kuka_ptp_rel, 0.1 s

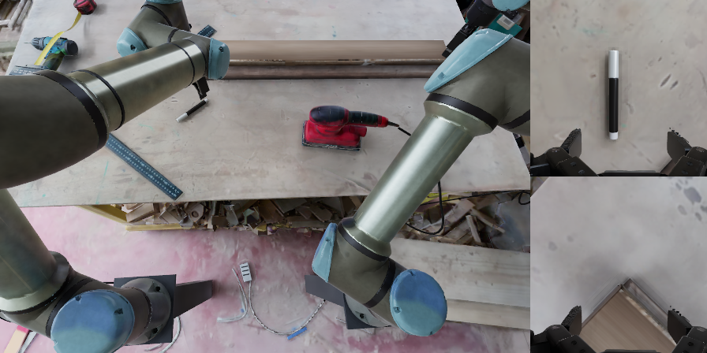R joints 53 -37 44 -98 -90 -77, 745 -695 109, 0 0 -100, -66 75 0, 88. L joints 67 -61 92 -121 -91 28, 642 176 77, 0 0 -100, 77 64 0, 87. Camera 70 -2 758, 35 -4 -94, -6 -100 2

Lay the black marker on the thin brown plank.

L: PTP_REL {A1 0.04, A2 -0.20, A3 0.88, A4 -0.69, A5 0.00, A6 0.04}
L: GRIP(87.6)
